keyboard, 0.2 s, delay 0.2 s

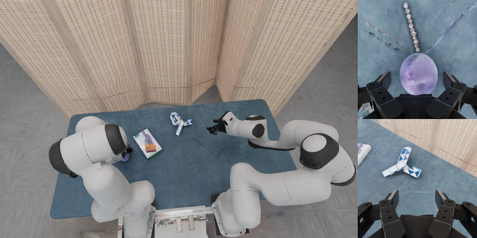R 189 1016 598, -55 67 51, 68 0 73, 60. L -372 1156 446, 1 100 -2, 91 0 42, 85. Camera 1190, -1 85 53, 100 1 0

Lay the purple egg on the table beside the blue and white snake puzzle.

R> x1
